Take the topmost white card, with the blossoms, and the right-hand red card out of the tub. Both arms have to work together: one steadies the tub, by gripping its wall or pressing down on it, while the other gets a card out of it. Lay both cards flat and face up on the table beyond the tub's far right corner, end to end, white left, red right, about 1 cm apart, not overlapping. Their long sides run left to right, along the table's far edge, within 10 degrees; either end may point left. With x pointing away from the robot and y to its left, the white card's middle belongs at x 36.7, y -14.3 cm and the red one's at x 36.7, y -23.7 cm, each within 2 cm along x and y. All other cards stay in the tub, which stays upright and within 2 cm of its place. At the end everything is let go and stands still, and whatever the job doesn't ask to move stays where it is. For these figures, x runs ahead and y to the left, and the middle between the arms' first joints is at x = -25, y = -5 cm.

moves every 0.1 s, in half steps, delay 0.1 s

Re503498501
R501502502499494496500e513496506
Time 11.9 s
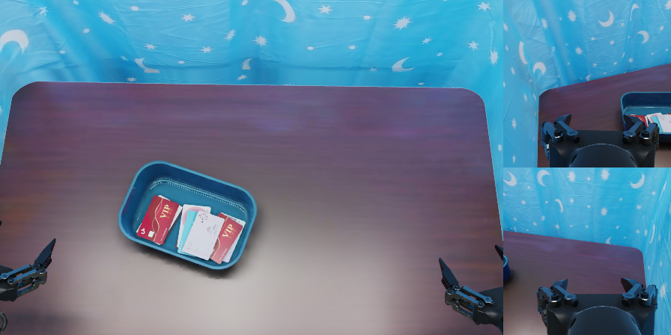C570 R577717291483556581598500521090e585650140 L411716298523557579595505469089e405674153

R499506504497488492500e531490515
R500510506496482489500e546484522
R498514507495474485500e557478531
R499514509496468482500e568474542
R498516513495464480500e578468553
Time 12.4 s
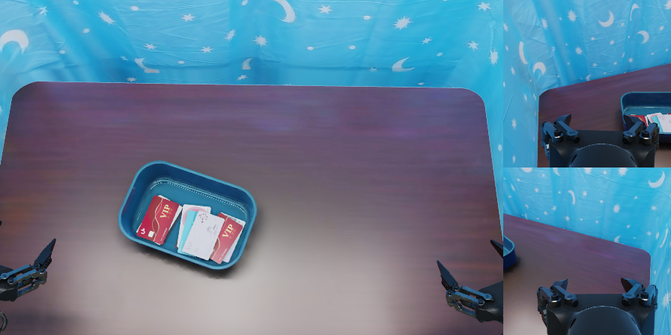C570 R576719292476560576593492536090e595647146 L411716298523557579595505469089e405674153

R495520517492460477500e585466568
R490518520491456475500e590466581
R485518524493452475500e588464594
R480520528493448475500e587464610
R475520532491444475500e582466626
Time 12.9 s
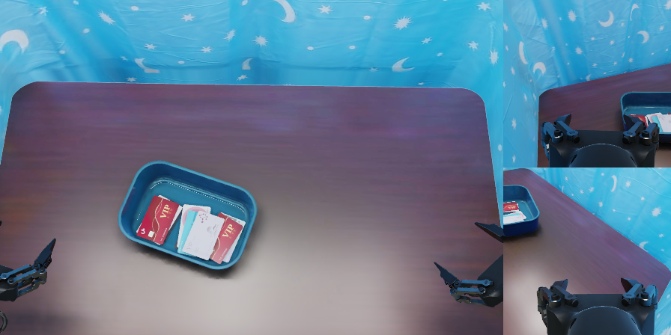C570 R574723296463571560570479568090e614639164 L411716298523557579595505469089e405674153

R469518538491442475500e574468639
R462518543493440475500e563472652
R450518545493438475500e550478661
R440518546494438477500e536484670
R426516549495438479500e519490676
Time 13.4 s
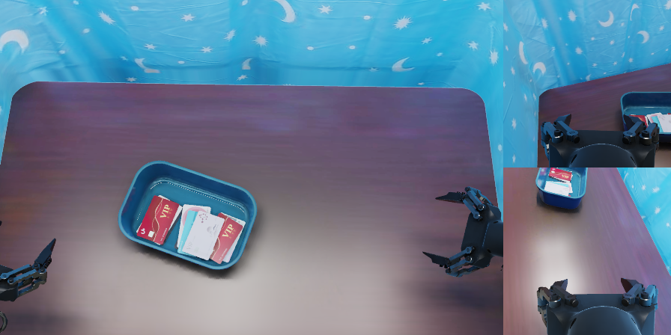C570 R565728304456583533521475594090e629632199 L411716298523557579595505469089e405674153

R415518547495438479500e500500678
R401516545495438480500e483508677
R395510545496440482500e467512672
R384508543499442485500e452520665
R374510533500446487500e437526653
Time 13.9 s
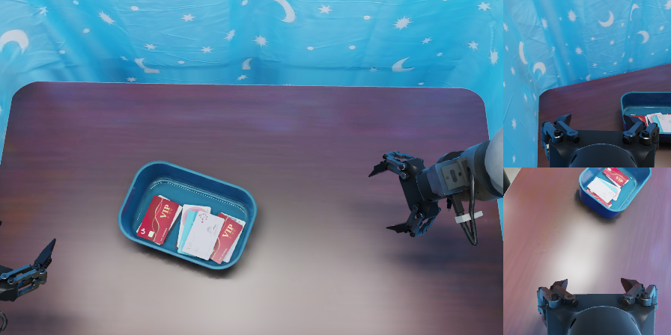C570 R544732315462592506466480592090e627633240 L411716298523557579595505469089e405674153

R369508524499448490500e427532642
R364504518499450492500e416536631
R364502511500454494500e409536616
R365498502501458496500e406536601
R372496496501462496500e407536585
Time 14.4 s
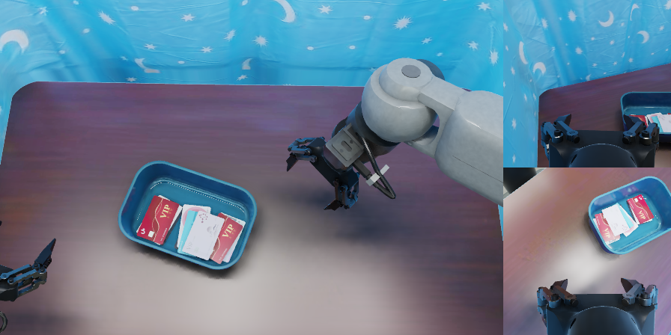C570 R515733319471595491430486570090e609641272 L411716298523557579595505469089e405674153

R378494490501466497500e409536572
R387494486502470499500e414532557
R401494484502474499500e423528546
R416492483500478500500e432524536
R433492483500484500500e443520526
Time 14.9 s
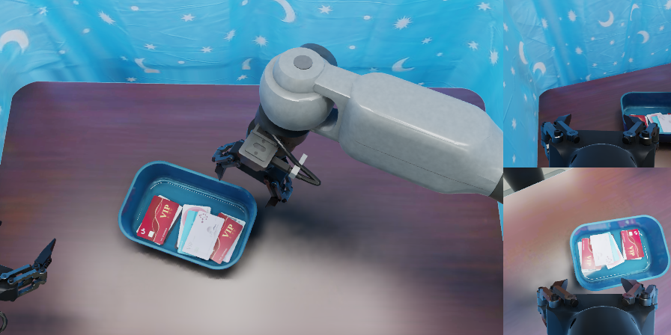C570 R489732317478596485414487549090e589648288 L411716298523557579595505469089e405674153

R452494489500488500500e460514518
R470498493500494500500e476508510
R487500498e489504504
R496500499
hold
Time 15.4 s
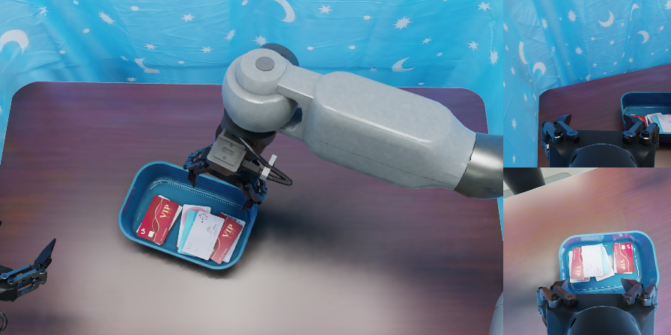C570 R481731314479596484410487542090e581651291 L411716298523557579595505469089e405675153

hold
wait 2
R492516494501498496493 L528530524499502498488
R485530488501496491493 L555558549498502494488
R480538479501494491489e462474524 L573570557497504492479
R478540480503492490493e458462525 L571572558497504492485e469548564
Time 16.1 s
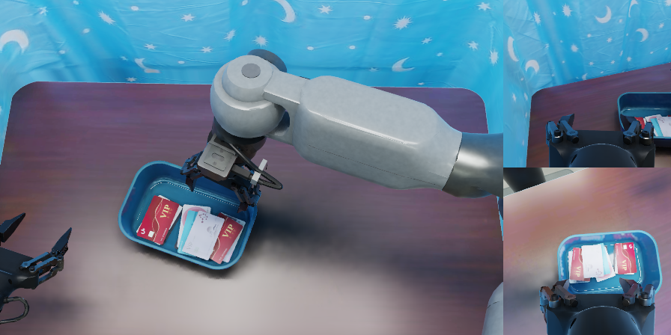C570 R478735313482597484410490541084e577651293 L417723305524557578595503469077e403681159

R485536488504492486490 L571572558497504492479e471546567
R480534486502494489493 L570574556498504494485
R482532485503496490491e455480518 L562564550498502494483
R484530484501496491494e457472517 L554556545498502494489
R491520493504494492494 L539542533499502496489e492524545
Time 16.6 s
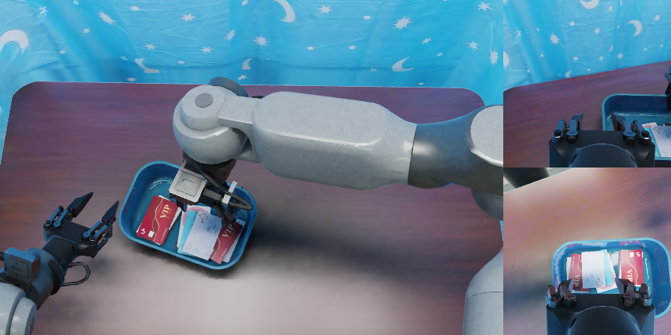C570 R474744309492599485407498537071e567646298 L434740319529557577594497466048e400693174

R490514495502496495500 L530534526499502496494e487514534
R494510496 L518522515497502499495
R497508497e486480507 L512514511
R502506499e491478505 L506506504
R504500505 L503504501e491496503
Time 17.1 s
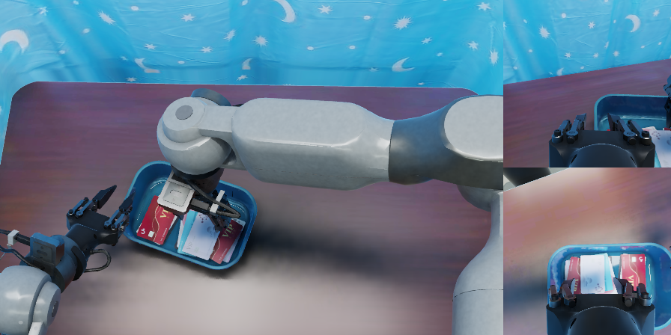C570 R472747307495599486406500535066e562643299 L439746323531557576594495465038e399697181

Le490496501
hold
hold
hold
R497528497 L503520509502500499495
R496558495 L507538521502500499495
